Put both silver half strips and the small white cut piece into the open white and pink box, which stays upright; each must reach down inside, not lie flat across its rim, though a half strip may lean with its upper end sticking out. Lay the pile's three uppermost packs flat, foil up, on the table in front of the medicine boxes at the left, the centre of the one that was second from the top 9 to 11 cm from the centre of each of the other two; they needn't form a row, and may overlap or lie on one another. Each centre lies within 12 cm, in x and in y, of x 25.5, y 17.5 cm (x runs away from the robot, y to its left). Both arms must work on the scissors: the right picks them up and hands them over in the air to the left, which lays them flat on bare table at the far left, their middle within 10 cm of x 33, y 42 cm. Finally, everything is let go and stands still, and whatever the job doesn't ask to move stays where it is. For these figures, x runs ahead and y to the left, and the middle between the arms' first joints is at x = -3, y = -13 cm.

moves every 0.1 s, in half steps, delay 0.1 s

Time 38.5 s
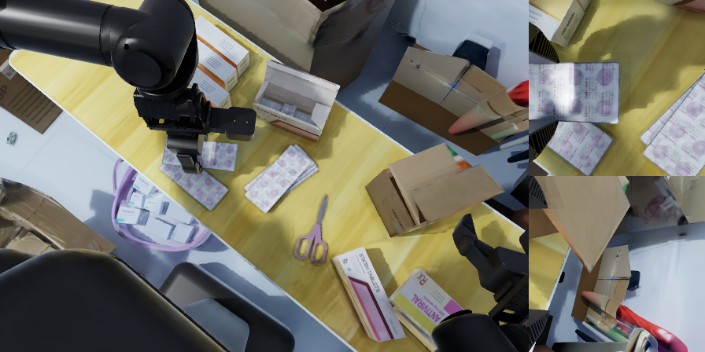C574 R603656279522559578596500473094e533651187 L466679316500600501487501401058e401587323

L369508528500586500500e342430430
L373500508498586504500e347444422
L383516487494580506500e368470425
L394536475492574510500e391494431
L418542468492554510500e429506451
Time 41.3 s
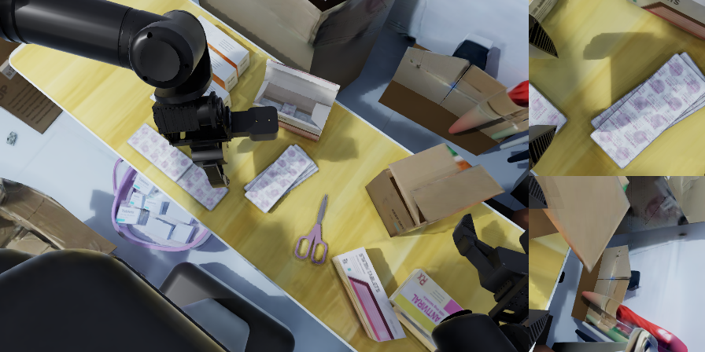C574 R603656279522559578596500473094e533651187 L485676309510599499516498401070e410585325

L634500480495376525500e626530497
L585512479496412522500e594528492
L537512487498464508500
L508506494498492501500
hold
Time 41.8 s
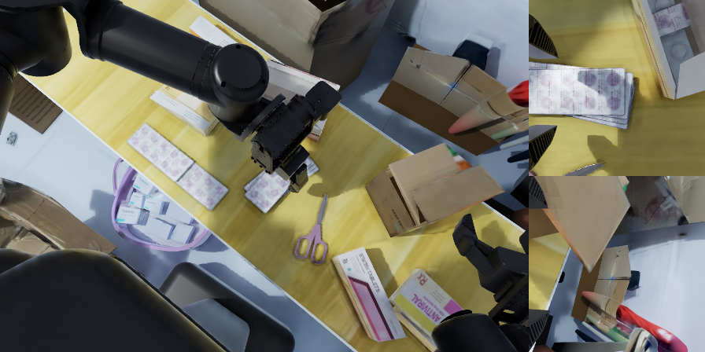C574 R603656279522559578596500473094e533651187 L509675304500600501574501433070e431590325

hold
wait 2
L501520502
L502540503
L500550500
L501550497
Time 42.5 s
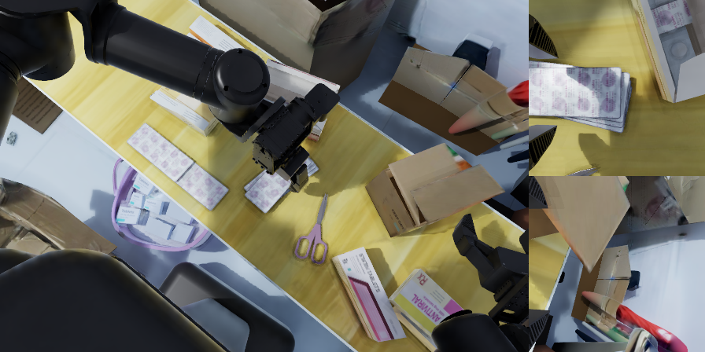C574 R603656279522559578596500473094e533651187 L510680305500600500575500434070e432591324

L501536497
L499522498
L499510498
L499508498
L501504497500500500481
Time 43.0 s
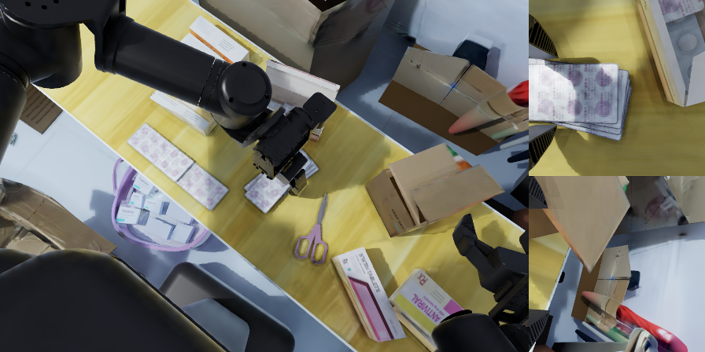C574 R603656279522559578596500473094e533651187 L509686305500600500575500434070e433595323

L502502499500500500481
L502502499500500500485
L499502498500500500494
L499502498500500500494
L499502498500500500494
L499482498500500500504
L499464498
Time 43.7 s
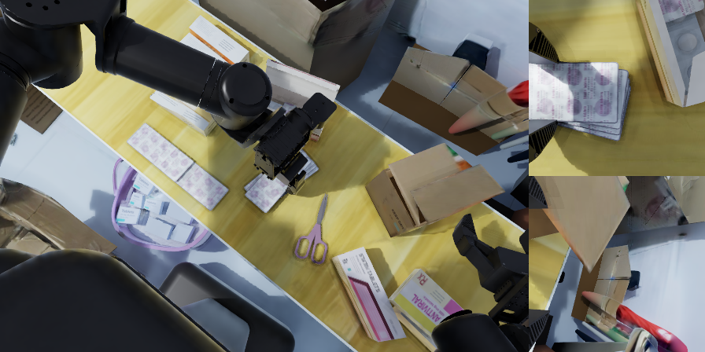C574 R603656279522559578596500473094e533651187 L509686305499600500576501435058e433594324

L503454501
L504454502
L503472501
L504488502
hold
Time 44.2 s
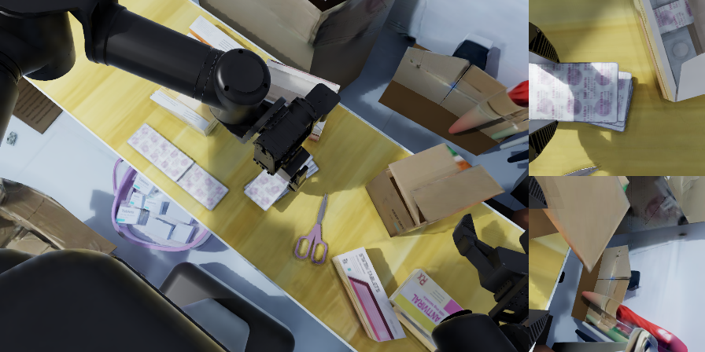C574 R603656279522559578596500473094e533651187 L510678305500600500576500435058e431591324

hold
L469498504500514500500
L438498508500528500500
L402498515500542500500
L381496513500552500500
L367496517502556499500
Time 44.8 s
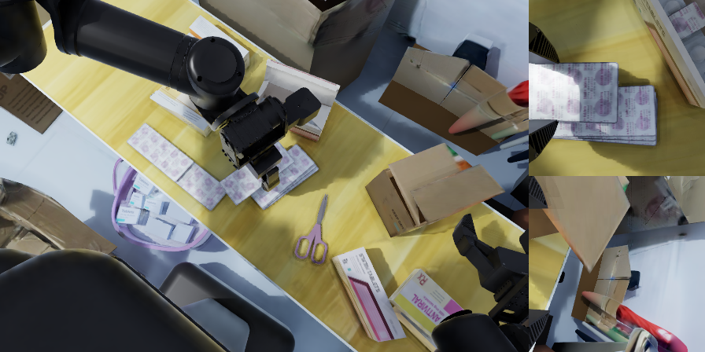C574 R603656279522559578596500473094e533651187 L495678306500600500558500419058e421588325

L369496516500556500500
L368496526501558502500
L373498533500560500500e402508472
L378498544500560500500e396514464
L381502549500560500500
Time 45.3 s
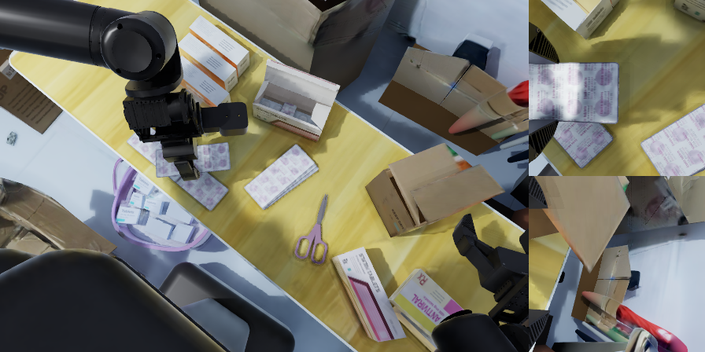C574 R603656279522559578596500473094e533651187 L462678313500600500508500400058e396586321

L379504564502568499500e363466428
L357504582501580502500e333466391
L348498590501588502500e322480364
L351490569497588507500e337490366
L324488568497602514500e342498351
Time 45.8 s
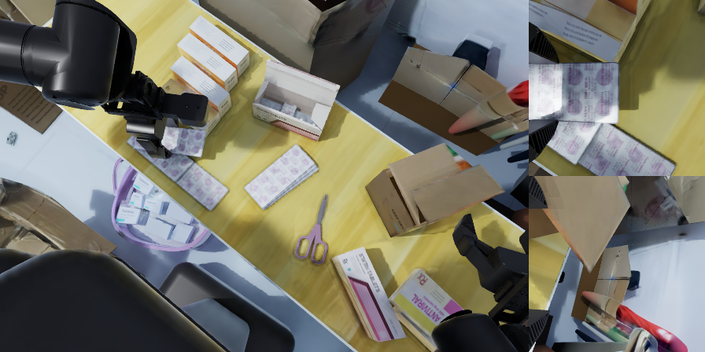C574 R603656279522559578596500473094e533651187 L450682327508600503484504401058e378584312

L320488544498596523500e368500365
L313514530501588531500e398502388
L321542521502574535500e431506419
L370550508499544527500e465508456
L446540498498510511500
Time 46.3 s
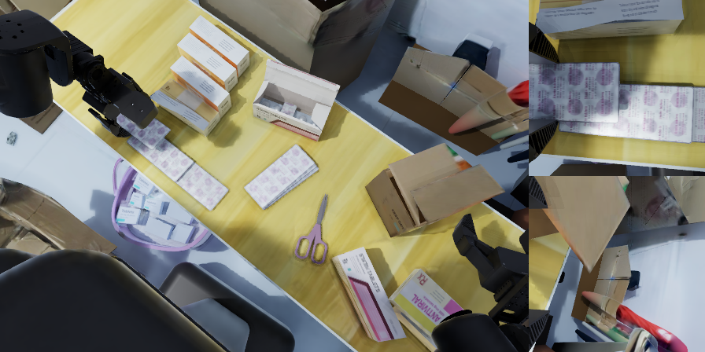C574 R603656279522559578596500473094e533651187 L427685336503600501439502421058e361584296

L499512503
hold
hold
hold
R493476483493486500460 L499498503500500500514
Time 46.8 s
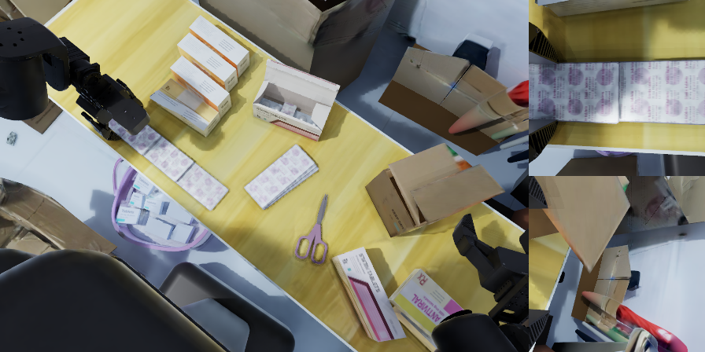C574 R603656279522559578596500473094e535650186 L424688336500600500437500422058e360585295

R488452465487470502460 L499498503500500500513
R484422448481452496460 L508470497499500498520
R475412437475440495460 L516444492498500497513
R467426447475436488472 L563438475494500487508
R457446464476432485482 L601444454487500480500
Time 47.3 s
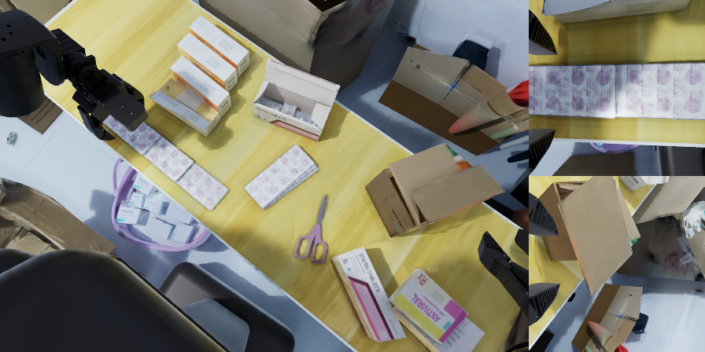C574 R596641268492571570599498513045e559637173 L426681334502600498438500422077e360584294

R442474481477430484492e574416463 L621448443483502478500
R440486492479432480500e567416474 L620452446484502477500
R431504501481430479500 L620454446484502477500
R425510510482430481500 L619452444484500477500
R424516515484430480500e552432528 L616452446484500477500
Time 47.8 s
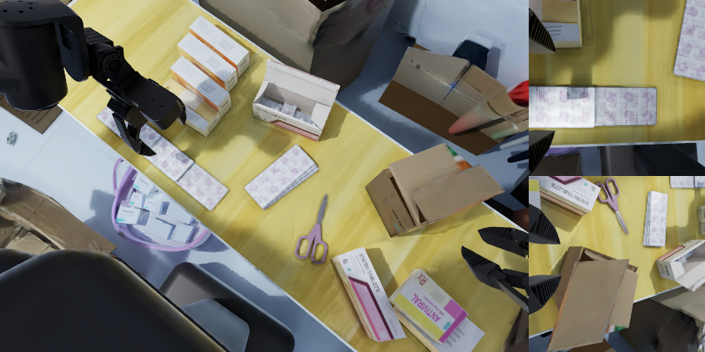C574 R579636265468585541570492571033e576619167 L456669320522596482438500421079e367582303

R426518516485428478500e551432540 L611454447484502480500e546506539
R432524517487428477500 L592464457488502482500e538512532
R430528521488428479500 L575474461488500486500
R431532527494426480500e513496580 L535488481494500494500
R434536530497426481500e513488580 L512496497
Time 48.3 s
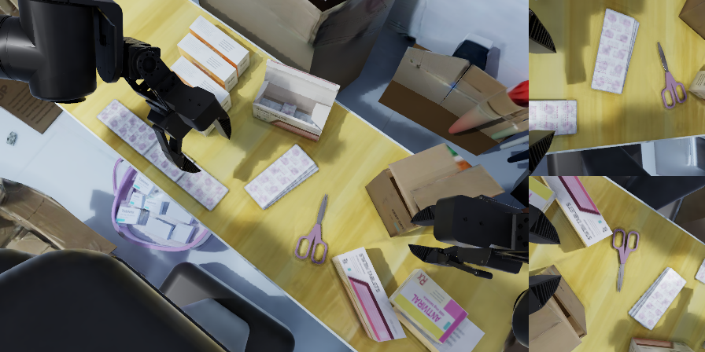C574 R561642269469595509511494599033e584610181 L479660308536589471438500421079e376582311

R442542532501428480500
R444548535502426482500
R446554538503426483500e494498584
R452558540508426483500e488494583
R455562540509426484500
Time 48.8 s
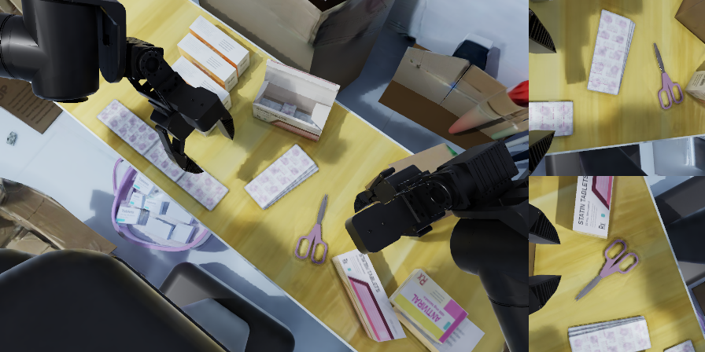C574 R546654278485599496445495583033e584610202 L480660308537589471438500422079e377582312

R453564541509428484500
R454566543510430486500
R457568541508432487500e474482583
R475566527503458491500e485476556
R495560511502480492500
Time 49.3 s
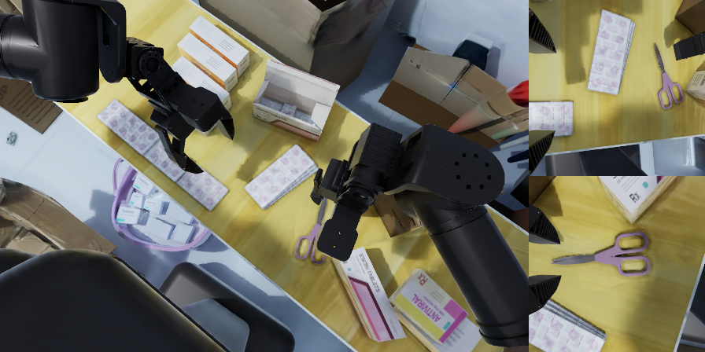C574 R534671288498600500407498535033e577611220 L480660308537589471438500422079e377582312

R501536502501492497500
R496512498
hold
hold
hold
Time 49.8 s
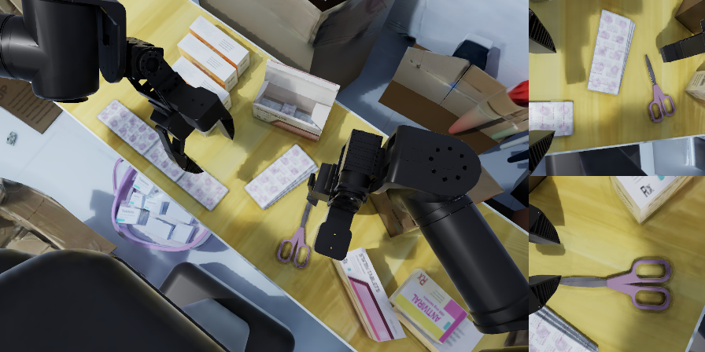C574 R534677289500600500404500530033e576610223 L480660308537589471438500422079e377582312

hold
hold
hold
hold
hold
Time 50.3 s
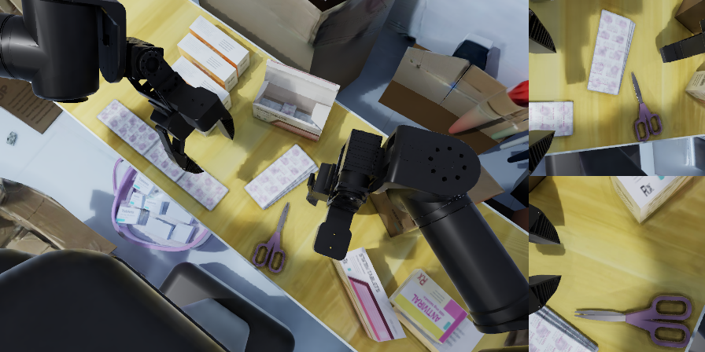C574 R534677289500600501404500530033e576610223 L480660308537589471438500422079e377582312

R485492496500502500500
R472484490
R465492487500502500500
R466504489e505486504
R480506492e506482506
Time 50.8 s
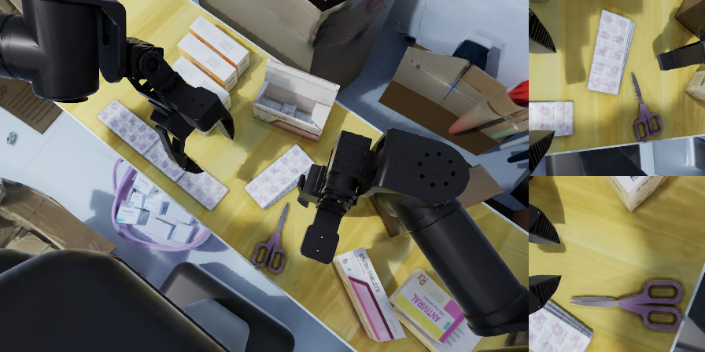C574 R528676287500600500405500531033e576611223 L480660308537589471438500422079e377582312

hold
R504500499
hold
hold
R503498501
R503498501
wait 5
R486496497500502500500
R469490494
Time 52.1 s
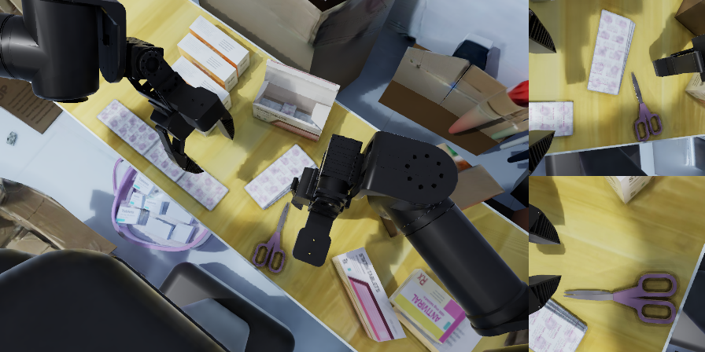C574 R526676287501600501405500532033e576609224 L480660308537589471438500422079e377582312

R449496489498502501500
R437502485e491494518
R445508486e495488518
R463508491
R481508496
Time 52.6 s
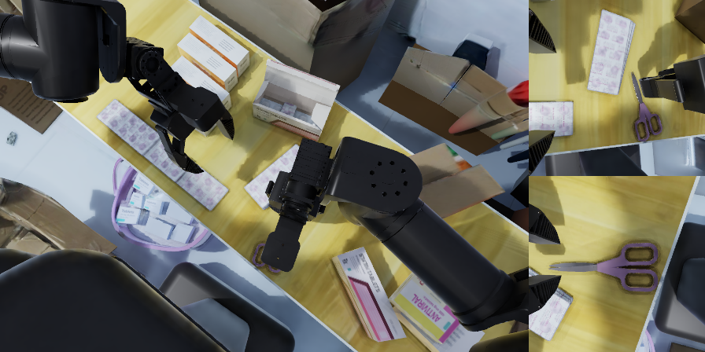C574 R515676284500600500406500534033e574609227 L480660308537589471438500422079e377582312

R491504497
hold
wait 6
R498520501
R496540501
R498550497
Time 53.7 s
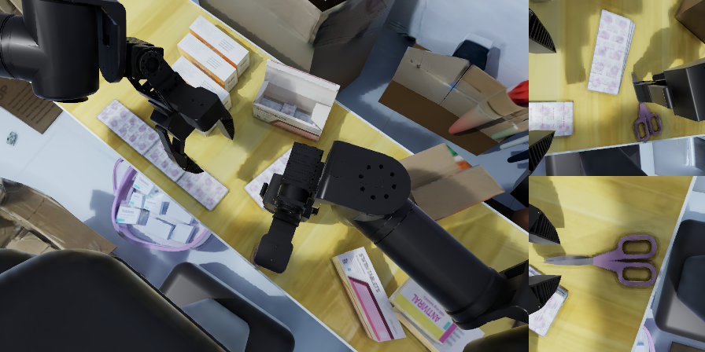C574 R513679284500600500406500533033e573610228 L480660308537589471438500422079e377582312

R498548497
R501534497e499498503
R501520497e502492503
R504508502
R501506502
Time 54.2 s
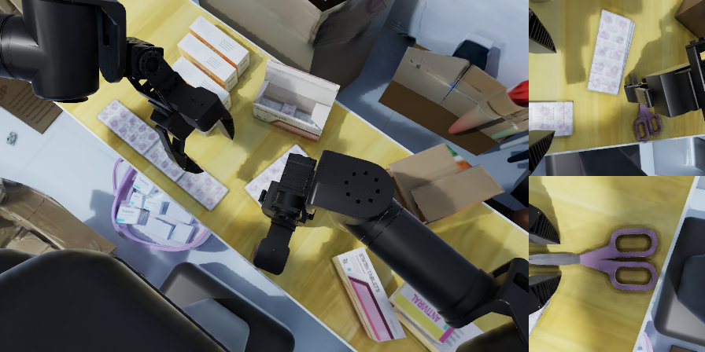C574 R513688284500600500406500533033e572612228 L480660308537589471438500422079e377582312

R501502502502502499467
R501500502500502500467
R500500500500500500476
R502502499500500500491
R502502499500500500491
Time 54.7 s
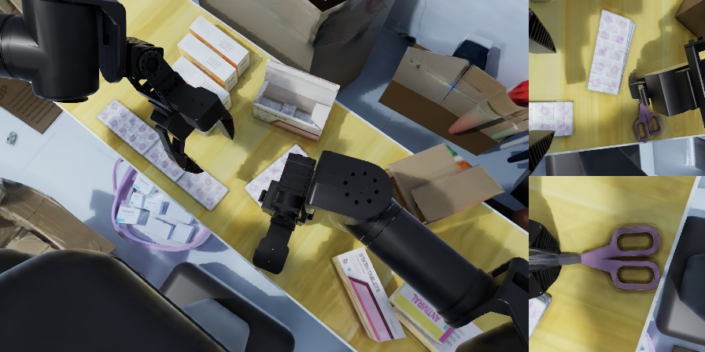C574 R513688284500600500406500534010e572611228 L480660308537589471438500422079e377582312

R502502499500500500491
R502482499
R502464499
R502454503
R502456503e513468508
R502474503e510474508
R505490504
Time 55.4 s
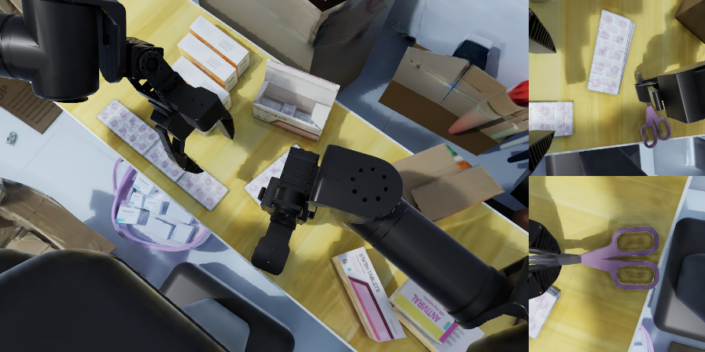C574 R512680284500600500406500534010e574608228 L480660308537589471438500422079e377582312

hold
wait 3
R503494501498514504491
R506490501494530506491
R509486503489546509491
R509484503487558513491
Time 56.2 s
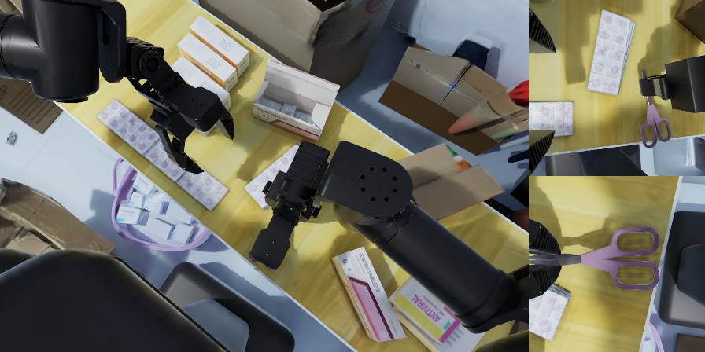C574 R514678284497600498412499548010e576607226 L480660308537589471438500422079e377582312

R512482504488564515491
R511482502488564515491e517500472
R511482502490564517491e516498470
R513482505493564514491
R509484503494566516491
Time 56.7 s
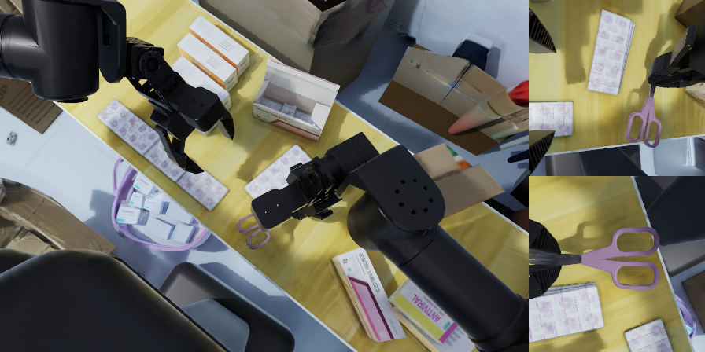C574 R517673286481598494454496589010e579609219 L480660308537589471438500422079e378582312

R507486503495564518491
R509488503496564519491 L519490497
R509488503499564520491 L539482493
R509490503501566519491 L565468490504502502500
R509490503502566521491 L580460487
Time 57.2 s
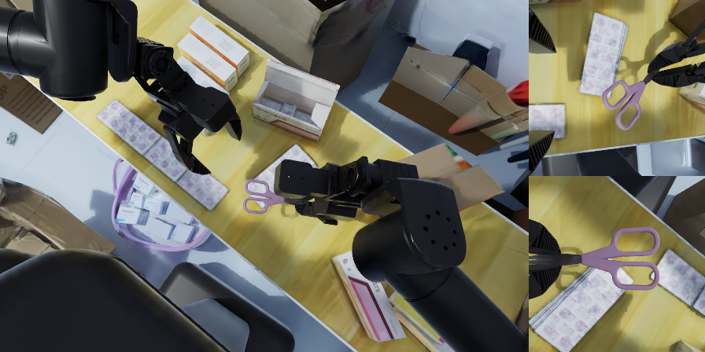C574 R521670288465593508513496599010e580615209 L485658307536589471438500421079e383581315

R507490503502562521491 L586456485504502502500
R509490503502560518491 L583460490504500502500
R502492503503544515491 L567468491e576502524
R498494501503532512491 L550474495504500502500e558506514
R498498501502516506491 L524488496
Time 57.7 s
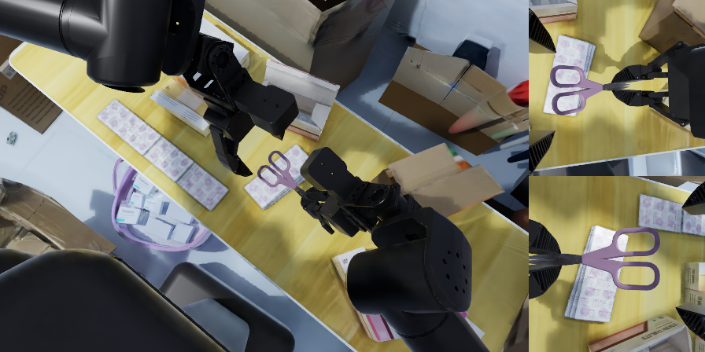C574 R524668289462588529560500580010e575625200 L503649304534590474438501422079e402579324

R494498499 L509494496
hold
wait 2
L506518494
L512534489
L511540488
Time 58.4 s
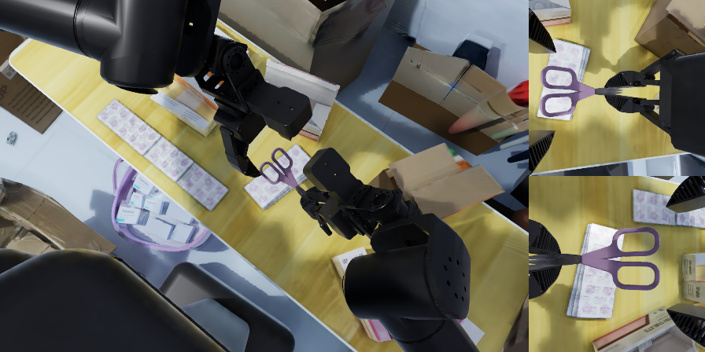C574 R523668289461587531563500578010e573627199 L507650303533591475438501422079e407580325

L511536491
L508526494
L506520494
L503512498499500498470
L502506499499502498470
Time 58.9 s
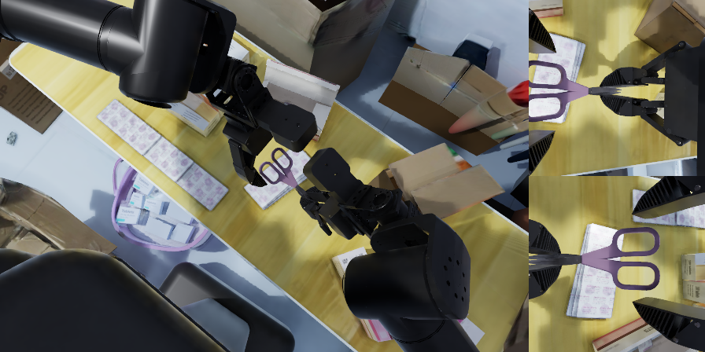C574 R523668289461587531563500578010e573627199 L509657301533591474438500422077e410583325

L499502503500500500476
L498502501501500502487
L498500501501500502487
L498500501500500500487
hold
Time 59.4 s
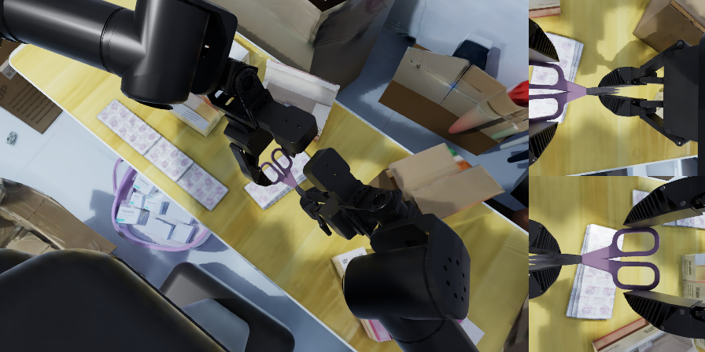C574 R523668289461587531563501578010e573627199 L509657301533591474437500422063e410584325

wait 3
R502500499500500500521
R502498499500500500521
R522486483500500500518
R544476465500500500508
R565450449498504497500
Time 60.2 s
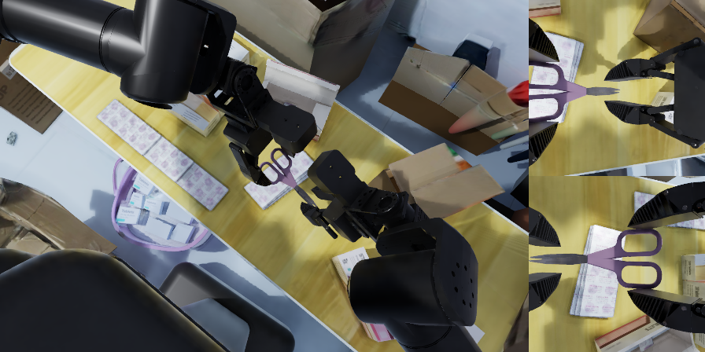C574 R526666287461587531563500578028e575625197 L509657301533590473437500422063e409584325

R573430436494506494500
R574414441496506493500 L476490514501492497490
R574410445496508491500 L452478530498482494490
R556426458497506492500 L426462547496472491490
R542444469498504494500 L410452556496466486490
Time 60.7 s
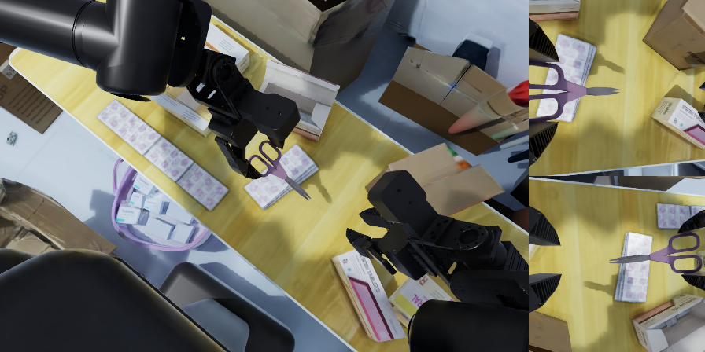C574 R543648272467590529567501575030e584613186 L502654305538589476445501417063e399583322

R520474484 L400450563497464485490
R509490496 L397450562496464486490
L395456563494462484490
L395462566496462483490
L390478566497460485490
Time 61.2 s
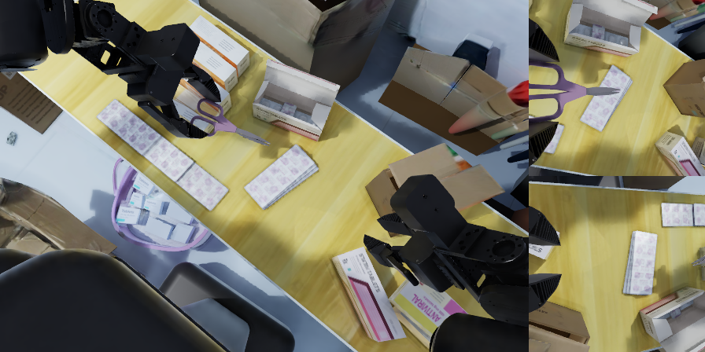C574 R547643269469591529568500574030e586608183 L476643322555582488475503403063e366579302

L389492568497460485490
L386510567497460485490e446458394
L385524570500460486490e463450409
L383544566499460488490
L387556561499460488490
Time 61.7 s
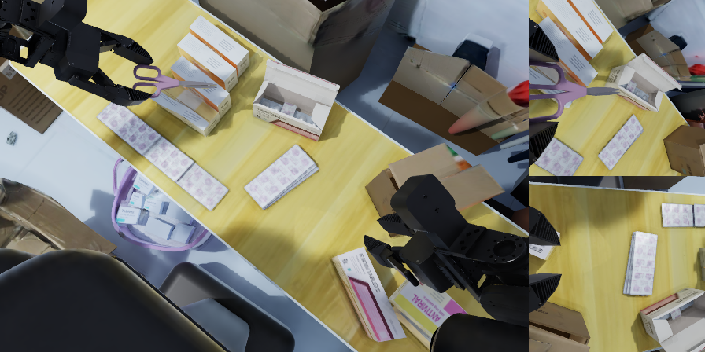C574 R547643269469591528568500574030e586608183 L449642339568573509509504401063e350572276

L393568560499464488490
L397576558499466488490
L398582556501464490490e501504509
L398584556502464489490e506508523
L402586551502468489490
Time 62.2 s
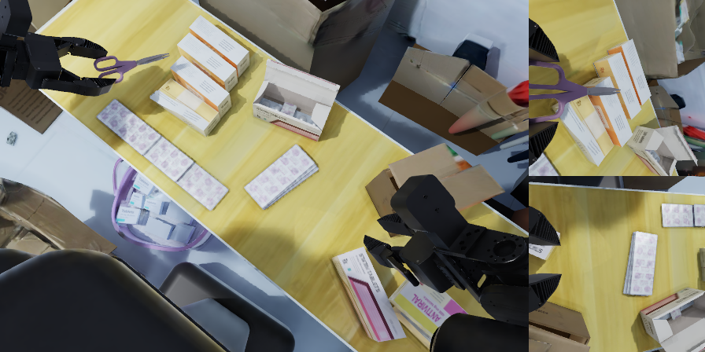C574 R547643269469591528568500574030e586608183 L423658355570564533540503409063e349573271

L399590551501468490490
L417586549502472492490
L434586545501478494490
L465576531499490498490
L485566520
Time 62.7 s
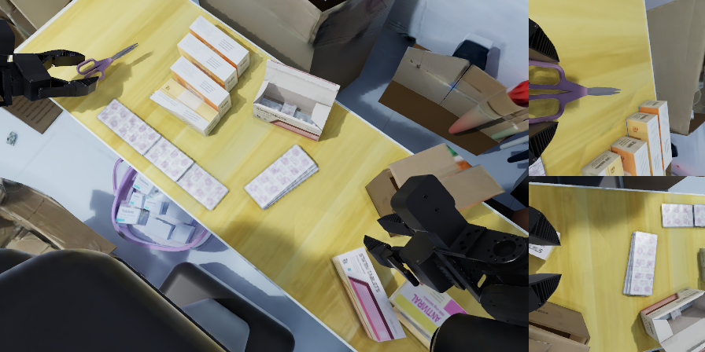C574 R547643269469591528568500574030e586608183 L404679367566557549560500420063e353581282

L498544511
L497532502
L496516501
L498506501
hold
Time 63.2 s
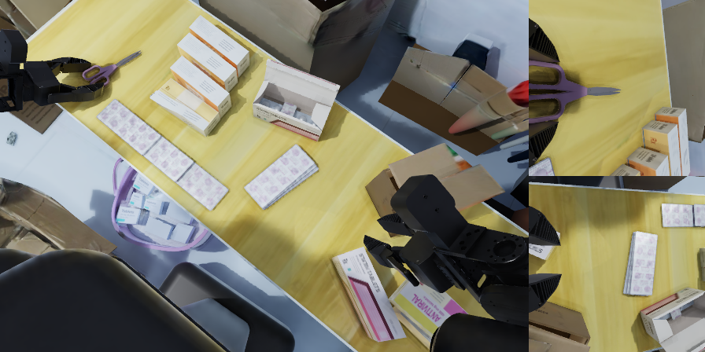C574 R547643269469591528568500574030e586608183 L403687369565558549560500420063e357586290

hold
hold
L500500500502498499515
L499498498502498499515
L494482492500500500513
L491462489498500501506
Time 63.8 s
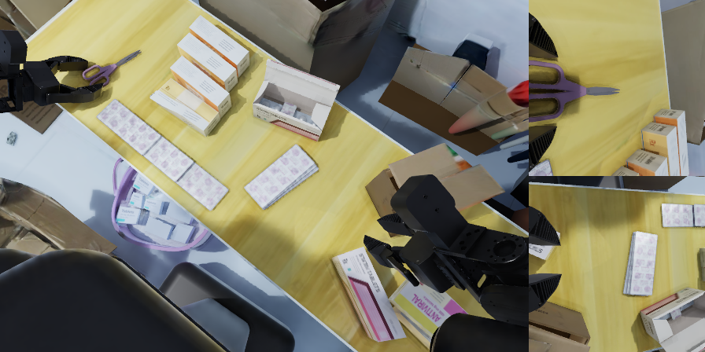C574 R547643269469591528568500574030e586608183 L402687369565557550561500421074e356585289

L483430490
L485410488
L481404489
L484408487
L485430488e490458461
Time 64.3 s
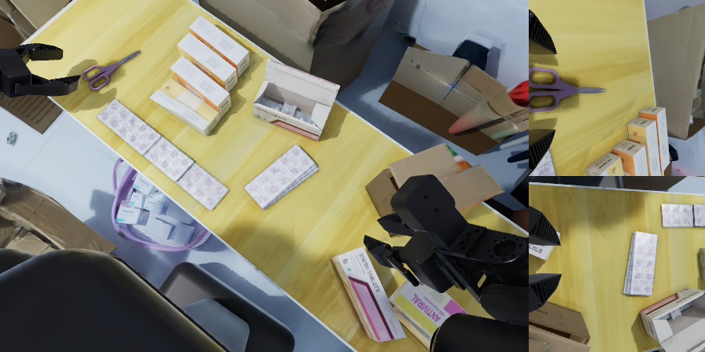C574 R547643269469591528568500574030e586608183 L397669365564558550562500421077e349577274

L490448492e497466478
L497476492
L498492497
hold
hold
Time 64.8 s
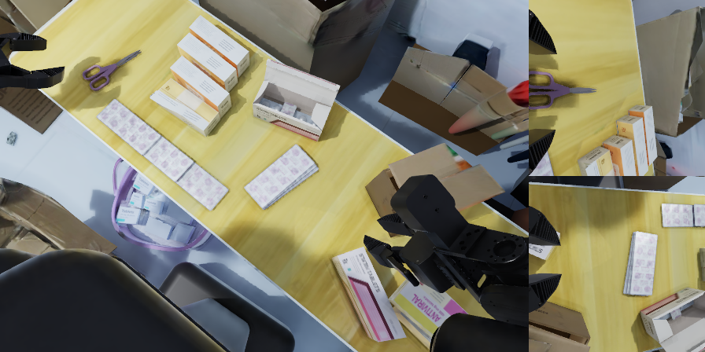C574 R547643269469591528568500574030e586608183 L395661364564558550561500421077e348571269

hold
hold
hold
hold
hold
